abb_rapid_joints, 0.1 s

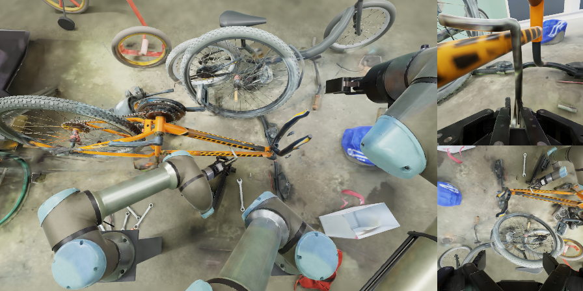R joints 46 -126 111 -95 -71 -40, 376 -364 985, 46 2 -89, 0 100 3, 87. L joints 32 33 58 -247 -89 -168, 453 -155 107, 49 -77 -40, -87 -46 -19, 11. Camera 73 -46 1471, 33 -2 -94, -3 -100 1
T_ROB_R: MoveAbsJ [45.5,-126.1,111.4,-95.5,-70.8,-39.7], vmax, fine, tool0;
T_ROB_R: g_MoveTo 87.0;
T_ROB_L: MoveAbsJ [32.4,32.9,57.9,-247.5,-89.5,-167.7], vmax, fine, tool0;
T_ROB_L: g_MoveTo 11.1;

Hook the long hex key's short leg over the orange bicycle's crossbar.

T_ROB_R: g_MoveTo 87.6;
T_ROB_L: MoveAbsJ [33.1,33.8,55.6,-246.2,-89.7,-167.3], vmax, fine, tool0;
T_ROB_L: g_MoveTo 0.0;
